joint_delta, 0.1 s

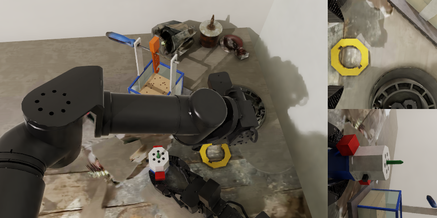R joints -2 -22 44 -97 -12 -2 13, 385 110 33, 53 83 -18, 85 -53 0, 53. L joints 94 168 77 -84 166 -5 75, 462 -44 72, 12 3 -99, 33 -94 1, 105. Camera 150 59 777, 50 8 -86, 15 -99 0

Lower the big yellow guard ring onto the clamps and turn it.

R500500500500500500500459 L545526508544461504496499
